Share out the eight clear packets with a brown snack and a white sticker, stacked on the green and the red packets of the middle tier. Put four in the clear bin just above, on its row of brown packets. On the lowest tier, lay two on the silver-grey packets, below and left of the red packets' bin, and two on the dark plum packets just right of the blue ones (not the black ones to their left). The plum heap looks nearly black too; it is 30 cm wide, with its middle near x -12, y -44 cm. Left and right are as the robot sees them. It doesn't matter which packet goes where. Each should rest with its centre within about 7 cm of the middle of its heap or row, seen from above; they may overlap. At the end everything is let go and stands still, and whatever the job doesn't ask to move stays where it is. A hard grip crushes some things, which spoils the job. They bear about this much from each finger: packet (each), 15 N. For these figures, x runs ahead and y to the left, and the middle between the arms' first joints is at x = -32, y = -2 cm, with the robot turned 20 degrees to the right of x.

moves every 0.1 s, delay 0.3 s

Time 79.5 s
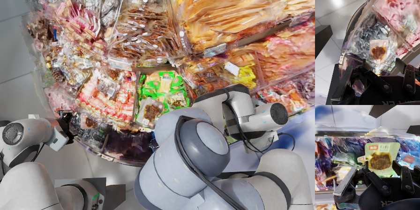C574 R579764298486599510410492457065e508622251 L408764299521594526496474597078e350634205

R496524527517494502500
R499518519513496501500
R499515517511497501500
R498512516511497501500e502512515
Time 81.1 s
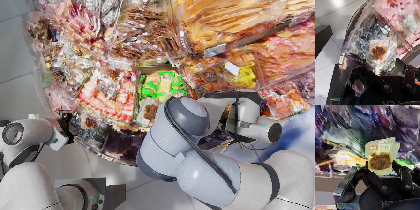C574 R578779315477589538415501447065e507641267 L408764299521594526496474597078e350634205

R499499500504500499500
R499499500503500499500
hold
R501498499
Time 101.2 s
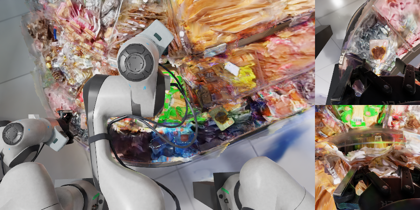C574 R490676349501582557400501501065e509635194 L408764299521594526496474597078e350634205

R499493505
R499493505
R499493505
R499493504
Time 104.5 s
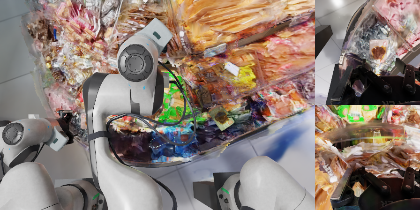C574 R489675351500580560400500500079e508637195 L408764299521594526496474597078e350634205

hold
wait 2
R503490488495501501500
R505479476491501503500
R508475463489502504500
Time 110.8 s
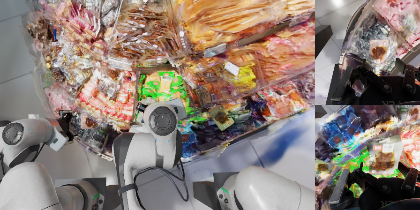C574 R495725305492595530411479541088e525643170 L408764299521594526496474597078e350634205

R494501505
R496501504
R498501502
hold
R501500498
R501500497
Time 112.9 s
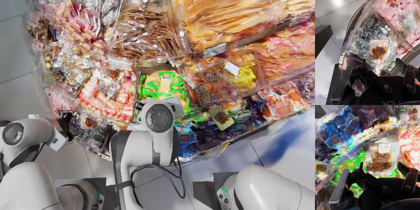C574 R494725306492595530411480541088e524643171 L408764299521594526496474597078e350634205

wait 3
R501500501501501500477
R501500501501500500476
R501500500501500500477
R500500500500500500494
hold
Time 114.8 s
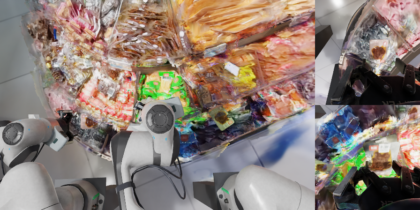C574 R494724306492595530411479541065e524643171 L408764299521594526496474597078e350634205

R504486497
R502495496
R502500496
R502501496
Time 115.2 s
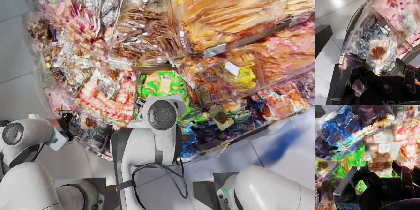C574 R495718307491595531412478542065e525642171 L408764299521594526496474597078e350634205

R501500497
R501500498
hold
hold
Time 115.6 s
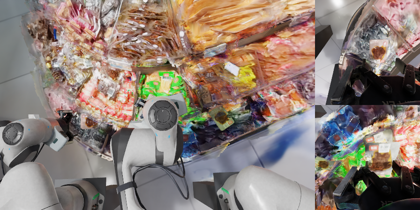C574 R495718306492595531411479541065e525642170 L408764299521594526496474597078e350634205

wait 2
R499483499501497499500
R499467498503494497500
R498447498505491496500
R496436499506488495500
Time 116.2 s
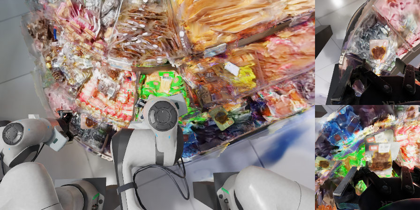C574 R496717306493595531411480541065e527641169 L408764299521594526496474597078e350634205

R496430504507486494500
R495429510507485494500
R493431520508486493500
R490432529508486493500
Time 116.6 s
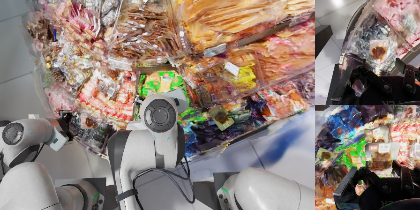C574 R496700306495594535407483533065e530638168 L408764299521594526496474597078e350634205

R487436540507487492500e472485528
R485440550506488492500e464481538
R484452555505490493500
R483463556503491494500
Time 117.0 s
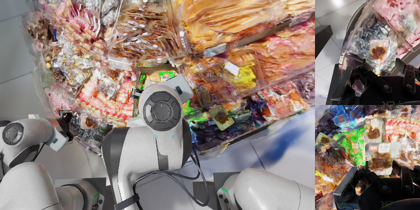C574 R496679310495591541403486519065e530634169 L408764299521594526496474597078e350634205

R483471554502491495500
R483478554502491496500
R482483555503492497500
R481488556504492497500
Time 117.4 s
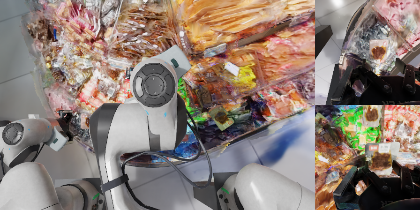C574 R495667324498589545401491512065e522630178 L408764299521594526496474597078e350634205

R481498557505493496500
R480505556506493496500
R481509552507493497500
R481509543506494498500
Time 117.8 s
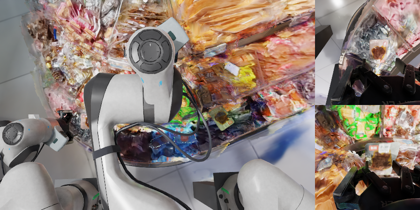C574 R494663337498588547401494508065e516625189 L408764299521594526496474597078e350634205

R481510536506494499500
R481510530506495500500
R482510526506495500500
R483509524506495501500
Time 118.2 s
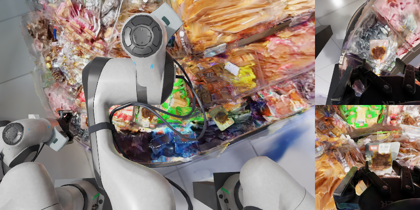C574 R494666349502586551400499505065e511624197 L408764299521594526496474597078e350634205

R485507522505495501500
R486506521505496501500
R487506521505496500500e488514512
R486506521505496500500
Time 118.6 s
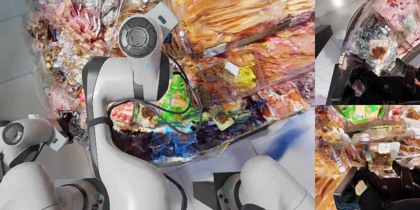C574 R492669353502584554400500504065e510625200 L408764299521594526496474597078e350634205

R487506521506496500500
R488504520505497500500
R489503517505497500500
R490501515504497500500
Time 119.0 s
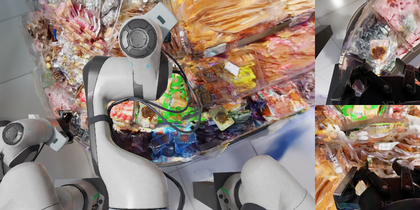C574 R491670355501584555400499503065e509626201 L408764299521594526496474597078e350634205

R490500514505497500500
R490500514504497500500
R490501514504497499500
R492501512504498499500
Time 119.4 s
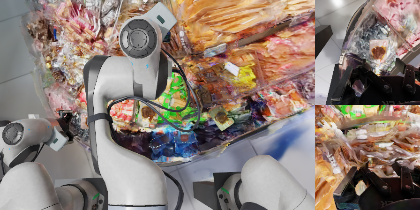C574 R491671356501583555400499502065e508626202 L408764299521594526496474597078e350634205

R495501510503499499500
R498500506
hold
R499498498
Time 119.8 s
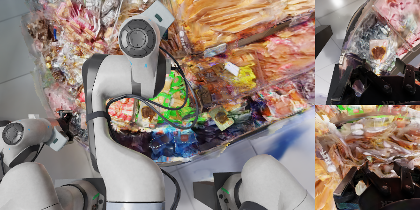C574 R489671359499582557400499500065e507628203 L408764299521594526496474597078e350634205

R499499497
R499499496
R500499496
R500499496
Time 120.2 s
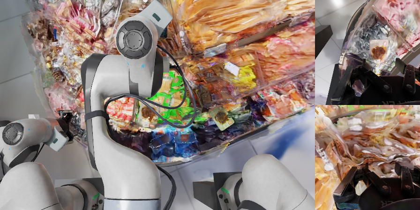C574 R489671360501581559400501500065e506631204 L408764299521594526496474597078e350634205

R500499496
R500499496
R500500496
R500501497
R501502497
R502502497
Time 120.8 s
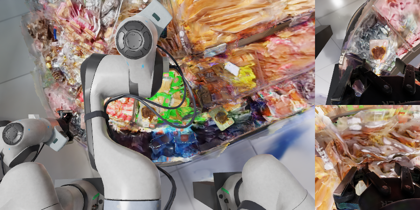C574 R489670360500581559400501500065e506631204 L408764299521594526496474597078e350634205

R502502498
R501502498
hold
hold
hold
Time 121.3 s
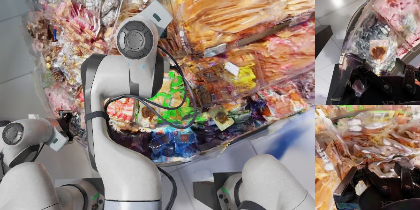C574 R489671359500581558400500500065e506630203 L408764299521594526496474597078e350634205

hold
hold
hold
R501500501500501499514
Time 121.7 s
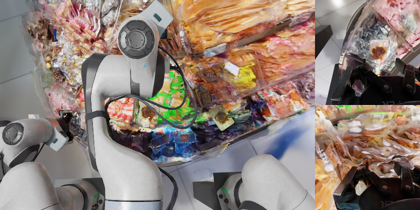C574 R489671359499581558400499500065e507629203 L408764299521594526496474597078e350634205

R501500501500501499514
R501500501500501499513
hold
hold
hold
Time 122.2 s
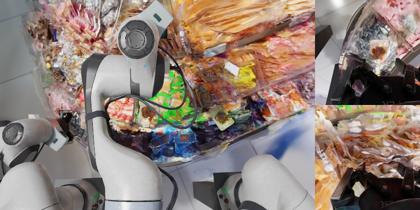C574 R489671359499582558400499500079e507629203 L408764299521594526496474597078e350634205

hold
hold
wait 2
R501489489497501501500
R502478478494502503500
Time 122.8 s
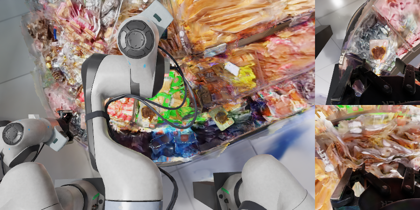C574 R489671359500582558400499500079e507629203 L408764299521594526496474597078e350634205

R503475464491502504500
R502477454491502505500
R502484450490501505500
R504501449492502506500
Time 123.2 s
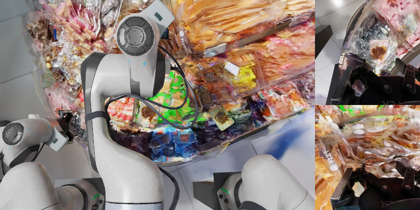C574 R490667355501584554400499503079e508628201 L408764299521594526496474597078e350634205

R507514450493503506500
R509523451494505506500
R509519464496504504500
R509522467496505503510
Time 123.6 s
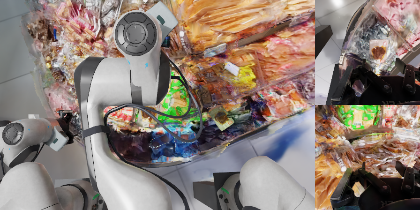C574 R490663341498588547400495506079e513626194 L408764299521594526496474597078e350634205

R509526469496506503510
R510532467496507504509
R509525476498505503500
R507530476498506503500
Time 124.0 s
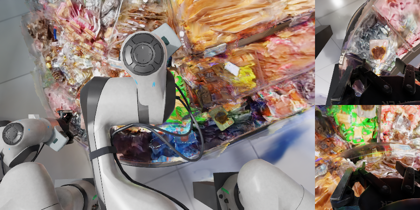C574 R491670330496591542401491512088e517626186 L408764299521594526496474597078e350634205

R505534477498506504500
R504541475498507505500
R503532482499505505500e505525482
R504534483500506505500
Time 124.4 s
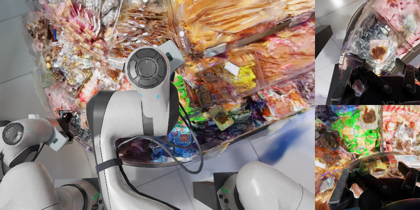C574 R493678323498593537402490519088e521628181 L408764299521594526496474597078e350634205

R504536483500506506500
R505542481499507506500
R504533485500505505500
R505533486501505505500
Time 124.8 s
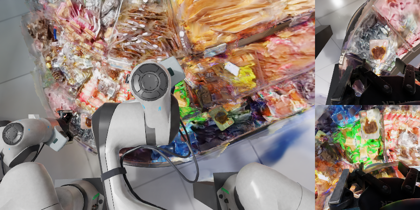C574 R493688317497594533404487526088e522631177 L408764299521594526496474597078e350634205

R504533488501506506500
R504535489501506506500
R504532491502505505500
R504527494503504505500
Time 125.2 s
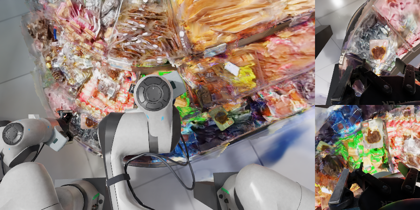C574 R494698311496595530407486533088e524634174 L408764299521594526496474597078e350634205

R503522496503503505500
R503518497503503504500
R503515499504502504500
R502512500504502504500
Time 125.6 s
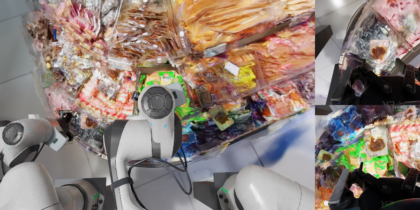C574 R495708308495596528409484538088e525636173 L408764299521594526496474597078e350634205

R501511500504501504500
R502510499504501503500
R502510499504501503500
R502509500504501503500
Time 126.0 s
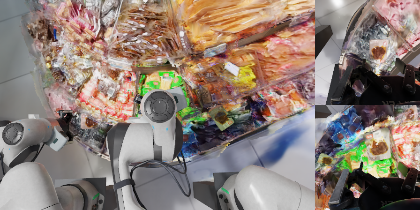C574 R496712306494596527410483541088e525637172 L408764299521594526496474597078e350634205

R501506501504501503500
R501504502504500503500
R501502503504500503500
R501501503504500503500
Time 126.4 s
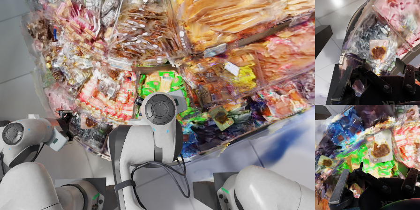C574 R496714305494596527411483542088e525637171 L408764299521594526496474597078e350634205

R501501503504500503500
R501501503504500503500
R502501502504499502500
R502500501503499501500
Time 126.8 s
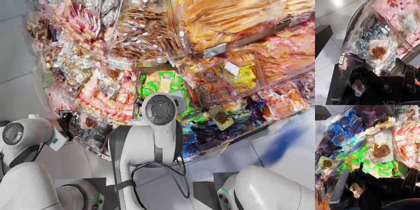C574 R496714306494596527411482542088e526638171 L408764299521594526496474597078e350634205

hold
hold
hold
hold
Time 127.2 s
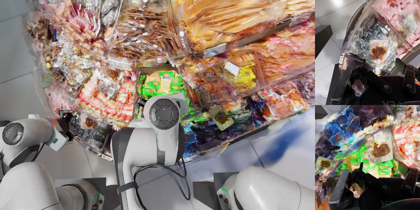C574 R496715306492595531412479542088e527639170 L408764299521594526496474597078e350634205

hold
hold
R495508499499492501500
R491516497499484501500
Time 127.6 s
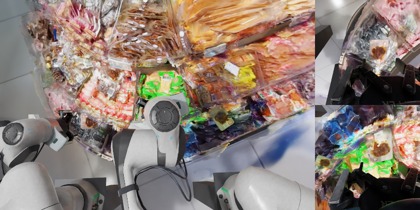C574 R496714306492595531411479541088e527640169 L408764299521594526496474597078e350634205

R489521497499479502500
R490523497499479501500
R492519497499483501500
R493516497498489501500
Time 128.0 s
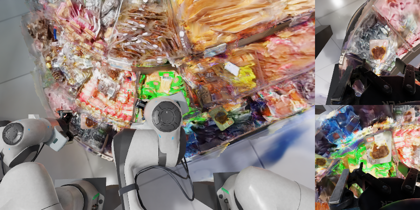C574 R494717306487594530407478529088e527641169 L408764299521594526496474597078e350634205

R493513497498495502500
R493512496498498502500
R492512496
R492510496
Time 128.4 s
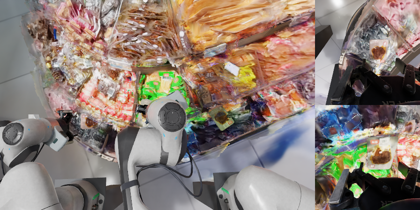C574 R493722306483594529404478515088e525642170 L408764299521594526496474597078e350634205

R492510497497500501500
R491509497497500501500
R491507498497500501500
R490505498497500502500
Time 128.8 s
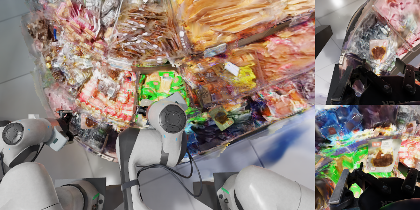C574 R493725305483594529404478515088e525643170 L408764299521594526496474597078e350634205

R490503498498500502500
R490502498
R490503498
R490503497497500501500
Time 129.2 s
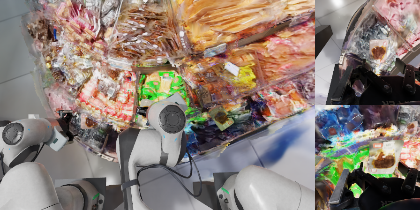C574 R493726305483594529404478515088e525643170 L408764299521594526496474597078e350634205

R491503497497500501500
R494502498
R497501499
hold
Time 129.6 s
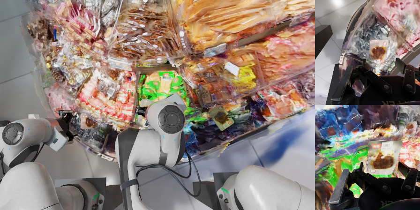C574 R491727305482594529404477515088e524642171 L408764299521594526496474597078e350634205

R502500499
R503499499
R503499499
R504499500
